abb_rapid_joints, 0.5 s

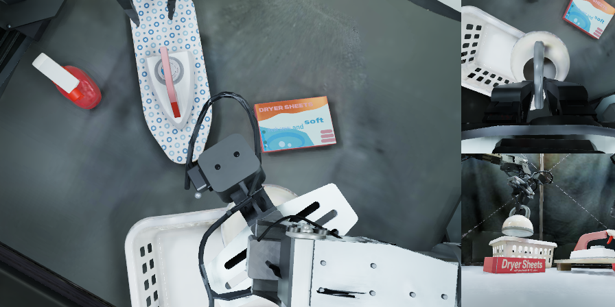R joints 40 -13 51 -61 71 124, -11 -187 144, 65 51 -57, -63 78 -1, 40. L joints 25 12 -17 0 95 51, 181 99 243, 1 1 -100, -89 46 0, 8. Camera 149 23 759, -6 -3 -100, -48 88 0
T_ROB_R: MoveAbsJ [40.4,-12.5,50.7,-60.7,71.5,123.9], vmax, fine, tool0;
T_ROB_R: g_MoveTo 39.6;
T_ROB_L: MoveAbsJ [25.4,12.4,-17.1,0.2,95.1,51.4], vmax, fine, tool0;
T_ROB_L: g_MoveTo 7.8;

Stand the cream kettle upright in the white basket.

T_ROB_L: MoveAbsJ [31.1,13.8,-19.1,0.3,95.2,61.0], vmax, fine, tool0;
T_ROB_L: g_MoveTo 0.0;
